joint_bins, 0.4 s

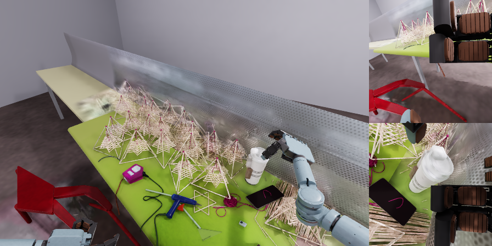R joints 129 -75 39 57 -61 -49 -54, 627 -383 215, 23 43 -87, -75 65 12, 123, tips -76 -50 122, -115 -188 106, -90 -201 101, -14 -82 63, 5 -92 53. L joints -81 -75 -125 77 -77 -108 -1, 362 359 26, 82 32 -47, 32 -94 -8, 147, tips -81 47 121, -118 210 87, -92 222 82, -12 82 61, 8 92 52. Torso joints 174. Base. Camera 53 -2 740, 83 0 -55, 1 -100 1

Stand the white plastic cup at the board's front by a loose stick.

130 124 124 114 118 128 145 220 128 128 128 128 128 128 128 128 128 128 128 128 128 128 128 128 128 128 128 128 128 128 254 128 128 128 128 128 128 128 128 128 128 128 128 128 128 128 128 128 128 128
